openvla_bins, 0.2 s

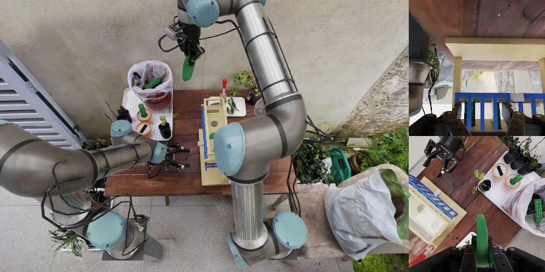R -54 -289 890, -4 53 85, -69 -63 36, 16. L -69 94 987, 98 6 21, -6 -85 52, 64. Camera 1036, 0 -52 -85

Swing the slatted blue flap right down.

89 147 131 138 125 108 44 128 130 127 128 128 128 185
